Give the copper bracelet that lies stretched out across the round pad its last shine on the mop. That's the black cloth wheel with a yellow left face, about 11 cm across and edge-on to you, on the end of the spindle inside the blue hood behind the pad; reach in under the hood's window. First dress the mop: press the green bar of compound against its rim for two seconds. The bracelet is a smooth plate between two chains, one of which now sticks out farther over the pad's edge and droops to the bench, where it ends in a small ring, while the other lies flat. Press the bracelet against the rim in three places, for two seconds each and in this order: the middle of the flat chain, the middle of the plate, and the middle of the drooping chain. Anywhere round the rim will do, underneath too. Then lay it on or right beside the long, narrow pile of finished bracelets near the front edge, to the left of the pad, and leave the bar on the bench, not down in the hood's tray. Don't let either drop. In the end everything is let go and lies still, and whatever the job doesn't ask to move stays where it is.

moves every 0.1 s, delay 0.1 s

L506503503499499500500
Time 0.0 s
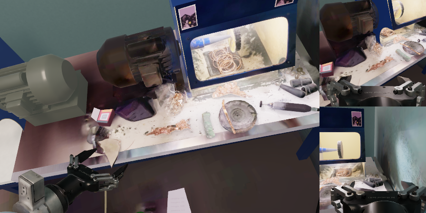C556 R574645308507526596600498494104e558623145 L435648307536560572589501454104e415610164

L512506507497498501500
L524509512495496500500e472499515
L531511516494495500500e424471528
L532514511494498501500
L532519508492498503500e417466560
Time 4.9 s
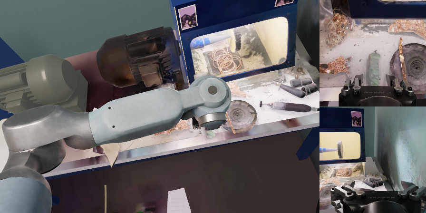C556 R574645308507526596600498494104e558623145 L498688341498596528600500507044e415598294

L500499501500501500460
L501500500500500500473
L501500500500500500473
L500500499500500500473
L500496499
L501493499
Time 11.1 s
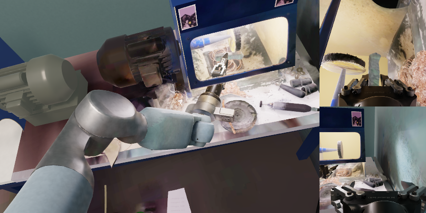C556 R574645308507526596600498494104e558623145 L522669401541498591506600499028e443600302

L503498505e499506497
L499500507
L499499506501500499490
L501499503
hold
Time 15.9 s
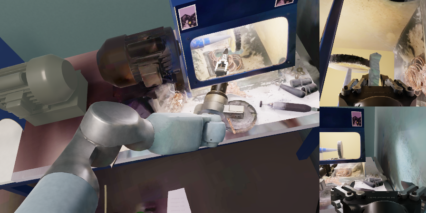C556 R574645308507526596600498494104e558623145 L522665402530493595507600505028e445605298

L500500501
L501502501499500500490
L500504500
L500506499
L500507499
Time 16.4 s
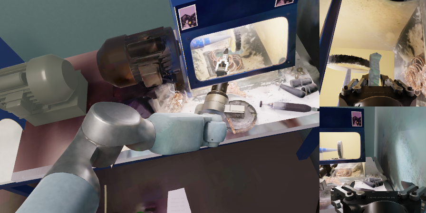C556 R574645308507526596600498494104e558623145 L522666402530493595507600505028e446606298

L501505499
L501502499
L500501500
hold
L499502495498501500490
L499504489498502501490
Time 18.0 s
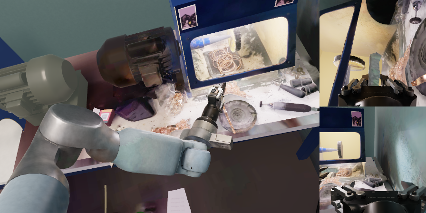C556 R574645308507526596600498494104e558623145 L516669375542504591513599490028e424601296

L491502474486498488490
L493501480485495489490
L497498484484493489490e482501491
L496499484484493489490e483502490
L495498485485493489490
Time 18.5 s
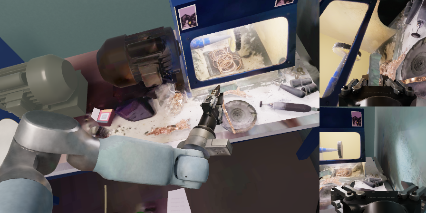C556 R574645308507526596600498494104e558623145 L511670365535520592534588468028e414600293

L495499486485493489490
L496499485484492489490
L496498485485492489490
L497497485485493489490
L495498486485493489490
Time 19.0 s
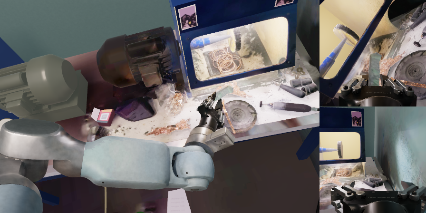C556 R574645308507526596600498494104e558623145 L507670359527539588555569452028e407599289

L496497486485493489490
L496498486485493489490
L496497486486492489490
L495497487486492489490
L496500490486490491490e496496499
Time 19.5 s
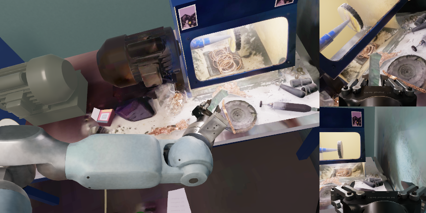C556 R574645308507526596600498494104e558623145 L504670352524557579573543447028e402599286

L495502495487489493490e502499502
L499502498488488494490
L497504500488486495490
L498506500488486496490
L496507501488485496490
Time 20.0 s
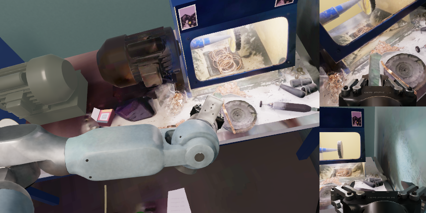C556 R574645308507526596600498494104e558623145 L501673350513573568587524458028e404600287

L496507501488485496490
L496507501488485495490e511500508
L496507501488485495490e510497509
L495506504488486496490
L496506503488486496490
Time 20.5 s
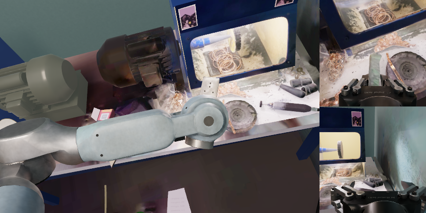C556 R574645308507526596600498494104e558623145 L499677348503586551597509478028e410601290

L494506503489485496490
L495509502488485496490
L495512503488485496490e510495509
L496513504492489498490e508492510
L497511505496494499490
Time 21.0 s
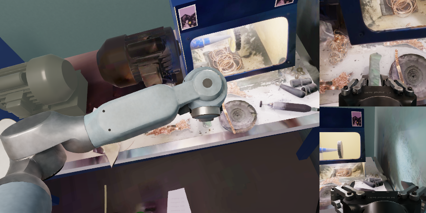C556 R574645308507526596600498494104e558623145 L496681349498594533600501501028e414601292

L500511500497496499490
L499509499497497499490
L500508499497498499490e502491507
L500507500e502488508
L498504502500499501490
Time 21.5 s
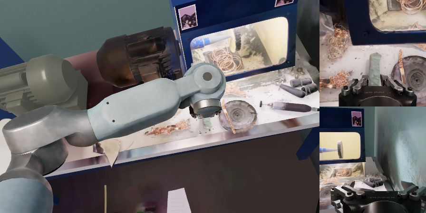C556 R574645308507526596600498494104e558623145 L497685349498596529600500505028e415599294

L498505500
L500506500499499500490
L500506499e501491505
L501504498e500491505
hold
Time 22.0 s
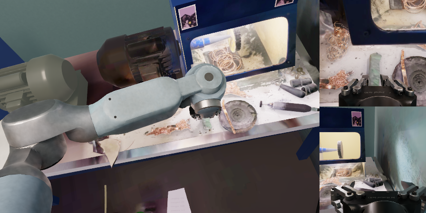C556 R574645308507526596600498494104e558623145 L497687349498596528600501506028e416597296

hold
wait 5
L500500500500500500518
L500500500500500500518
L500500500500500500516
L500501500500500500506
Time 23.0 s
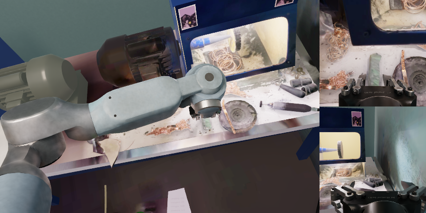C556 R574645308507526596600498494104e558623145 L496687349498596528600501507044e416596297

hold
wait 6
L500495499
L500490499
L504482499502499499489
L507476499505498499489
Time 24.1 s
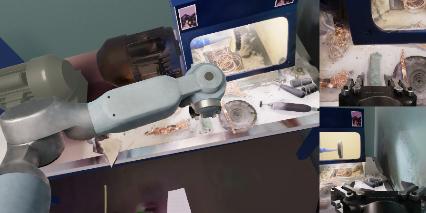C556 R574645308507526596600498494104e558623145 L496684349497596528600500508043e417595297

L516479497510496500481e507490508
L523484496514494500487e516493510
L527492493515495500488
L525497492513496500494
L518500492509497500500
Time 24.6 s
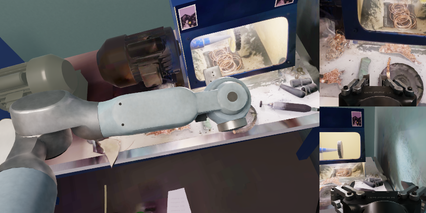C556 R574645308507526596600498494104e558623145 L506677348494587550598497518021e423594300

L514502493507497500500e519496508
L511502495507497500500e519492510
L511500497506498501500
L507501498505498501500
L506501499504498500500
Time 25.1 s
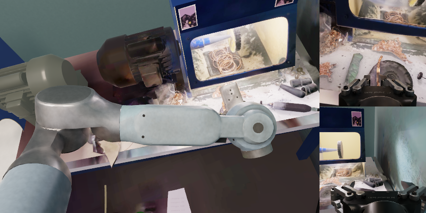C556 R574645308507526596600498494104e558623145 L512678347491580559597494522020e431593303

L504502498502499500500e512489507
L504501498503499501500e514486509
L505498502504499501500
L506500499503499501500
L504500500503499500500
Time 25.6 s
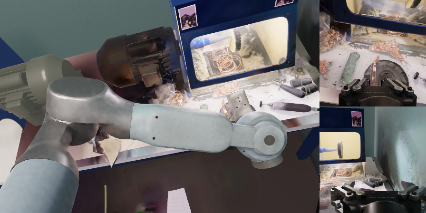C556 R574645308507526596600498494104e558623145 L514678346490577563597493524020e437591305

L502501498
L499501498e503494503
Le503494503
L502498501
hold
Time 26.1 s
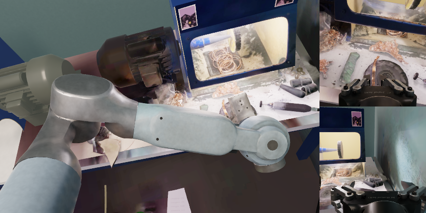C556 R574645308507526596600498494104e558623145 L514679346489576564597493525020e438591305

hold
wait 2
L500503500
L500506500
L498513500500501500500
L498518501500502500500
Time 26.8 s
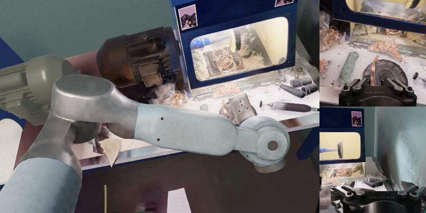C556 R574645308507526596600498494104e558623145 L515681346491576565597492523020e439591305

L496516500
L496512501
L498506501
L498504499
L498504498499500501480
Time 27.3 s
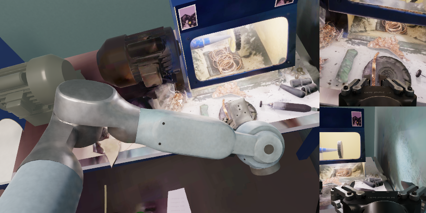C556 R574645308507526596600498494104e558623145 L515685347491575565597492522020e438593304

L498504498499500501480
L498503497499500501488
L499503496499501500493
L499503496499501500493
L498503497499500500493
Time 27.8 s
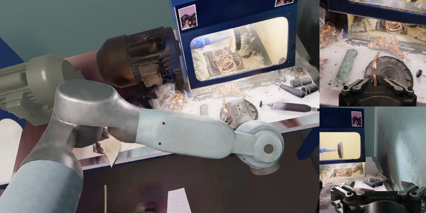C556 R574645308507526596600498494104e558623145 L515685347491576565597492522008e438593304

L498499497
L498495496
L499487496e500488505
L500480498e500485507
L500481500
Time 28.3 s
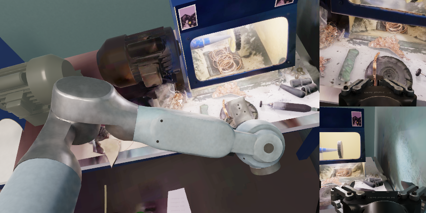C556 R574645308507526596600498494104e558623145 L515681346491576564597493522008e438591305

L499487499
L499493499
L500496500
hold
hold
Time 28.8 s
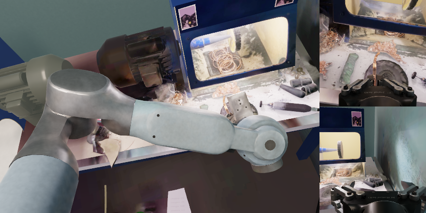C556 R574645308507526596600498494104e558623145 L515677345491576564597493522008e438588306

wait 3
L500500501501502502493
L501499502503504503493
L502498502505509505493
L503498502507513507493
L504498503508515508493
L505498503509516509493e508487505
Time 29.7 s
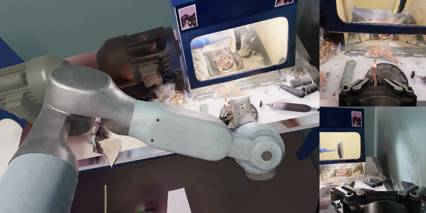C556 R574645308507526596600498494104e558623145 L515676348495569573600501506008e439585307

L505497503509516509493e508486505
L505497503509516509493
L504498503509515509493
L504498503509516509493
L505498503508516509493
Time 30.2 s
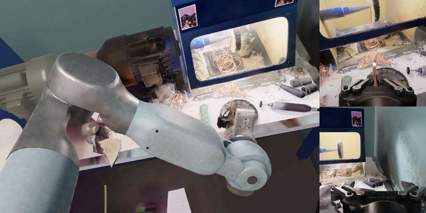C556 R574645308507526596600498494104e558623145 L518673350507555583596517480008e441580309

L503498503508515509493
L504497503509515509493
L504498503509516509493
L504499504509515509493e496496500
L503499505509514510493e495499500
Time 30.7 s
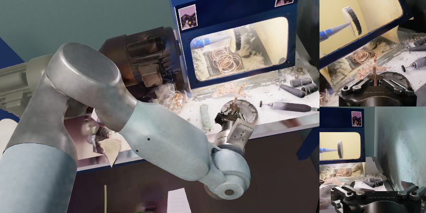C556 R574645308507526596600498494104e558623145 L521671353523544587584537459008e443576310

L502501507510511511493
L503501510511509512493
L506501513512508513493
L505500515513508513493e505512497
L505500515513507513493e500516496
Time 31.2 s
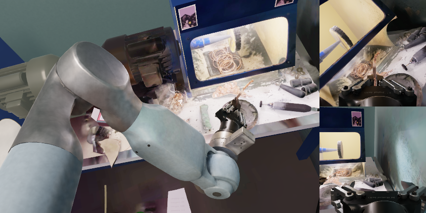C556 R574645308507526596600498494104e558623145 L524670358531531590565562456008e446577310

L501503514512505513493
L506501514513506513493
L506502513513507513493e501515496
L505502513513507513493e494519494
L501504514512506513493
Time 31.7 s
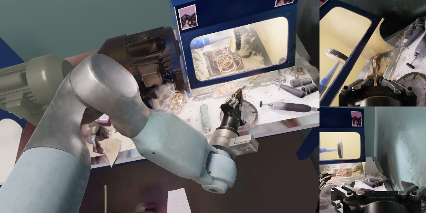C556 R574645308507526596600498494104e558623145 L526670364536518592543584467008e448583309

L505502515513506513493
L506502514513507514493e499513495
L506501515513507514493e493516494
L501503519512504513493
L506501524513503513493
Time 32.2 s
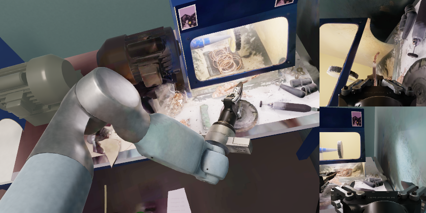C556 R574645308507526596600498494104e558623145 L529669372543506590519597484008e448589307

L509500527513502515493e508512495
L508500532511500514493e505514494
L504500536508498510493
L504499524505499506493
L504499520505501506493
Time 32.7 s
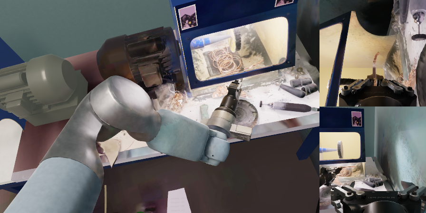C556 R574645308507526596600498494104e558623145 L533668386543500590499600501008e453593305

L504501520504502506493
L504499521504502506493e502506497
L503499513503501504493e498507497
L498500512503501503493
L501500510503503505493
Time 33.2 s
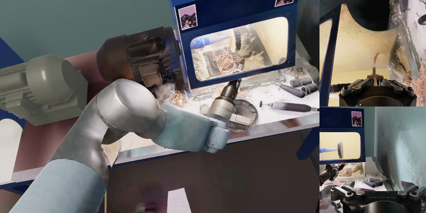C556 R574645308507526596600498494104e558623145 L534668394546498589491599507008e455595304

L501499510504504505493
L502498508503504504493
L501499506503503503493
L502499504502502503493e495505498
L502500504502502503493e494505498
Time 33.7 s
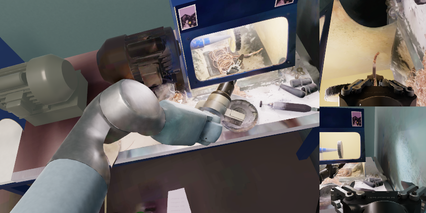C556 R574645308507526596600498494104e558623145 L536667397552496585484598514008e456595304

L497500506502501502493
L499500506502502503493
L500501503
hold
hold
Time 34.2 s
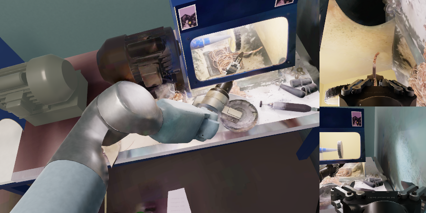C556 R574645308507526596600498494104e558623145 L535666400553496585482597516008e455596304

L501502499
L501502499
hold
hold
L501501499
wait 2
L501497501501500499493
L501492502503500498493
L500488504503500498493
L500487505503500498493
L499487505503500498493e493502499
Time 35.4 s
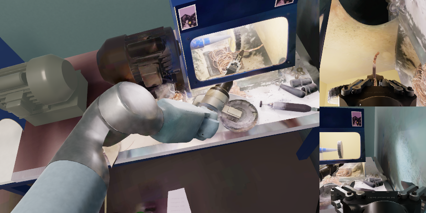C556 R574645308507526596600498494104e558623145 L535663400553492584484597519008e454596303

L498489505e492503499
L496493505501498498493
L498493505501497499493
L498493504502497499493
L499493503
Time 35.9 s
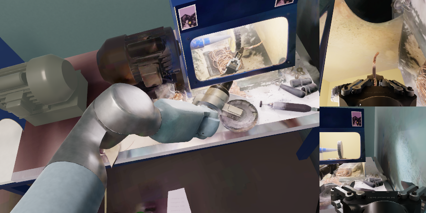C556 R574645308507526596600498494104e558623145 L535662401552491585484597520008e453597303

L500493503502498499493
L500493504501497500493
L500493504
L500493504501498499493e497503498
L500492504502498499493e497505498
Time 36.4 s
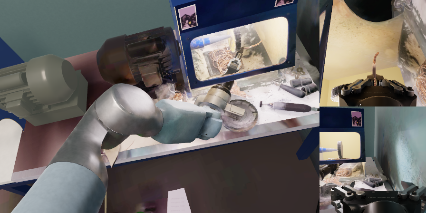C556 R574645308507526596600498494104e558623145 L535662401550492586483597519008e454597303

L499492504502497499493
L498493504502497499493
L499493504501497499493
L499492504
L499492504501498499493
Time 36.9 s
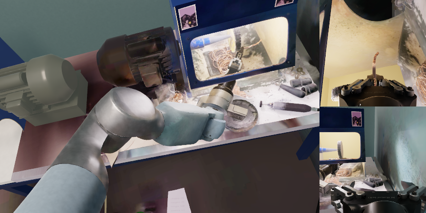C556 R574645308507526596600498494104e558623145 L535662401546491588483597519008e453599302

L500492504502498499493
L499492504502497500493
L499492504502497500493
L500492504
L500492504502498499493
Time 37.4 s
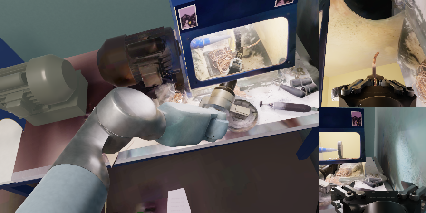C556 R574645308507526596600498494104e558623145 L534662402544491590482597518008e454600302

L500492504502498499493e499504498
L500497502501498499493e498505497
L499502501500498500493
L496510500497499500493
L494517498494500500493
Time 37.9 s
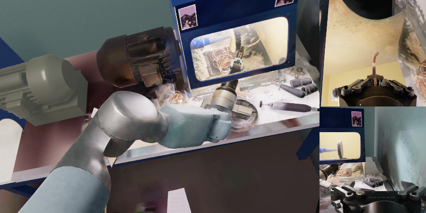C556 R574645308507526596600498494104e558623145 L535663402542492590482597517008e453601301

L486513501494500497493
L481506503496500494493
L481501505497500494493
L485501504497500495493
L490499503498500497493e487503498
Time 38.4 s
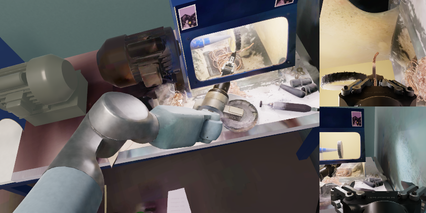C556 R574645308507526596600498494104e558623145 L528668403542496591489599509008e449601301

L492498503499500497493e488504498
L491500502498500497493
L492501501499500497493
L492499503
L493499503499500498493
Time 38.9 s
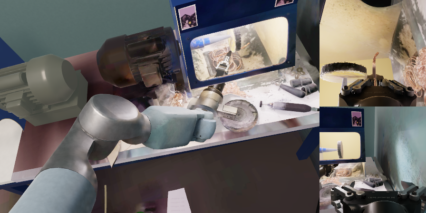C556 R574645308507526596600498494104e558623145 L525667403543496590493599508008e445602300

L492499503499500498493
L494499502
L497499501
L498499501
L498499501
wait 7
L500495500502500498493
L500490500504500497493
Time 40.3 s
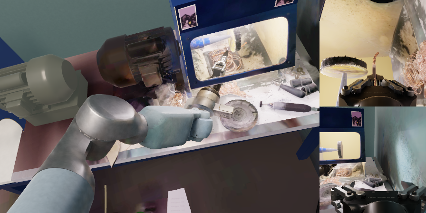C556 R574645308507526596600498494104e558623145 L522666404543494590496600508008e443602300

L500488500504500498493
L502487499504500498493
L501488499503500499493
L501490500
L501491500502499500493
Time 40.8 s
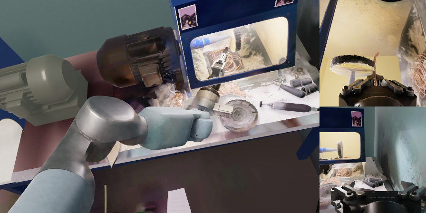C556 R574645308507526596600498494104e558623145 L522662403542490590498599512008e443602300

L502492501e500503498
L502492502502498499493
L502492502
L502491502502498499493
L503491502
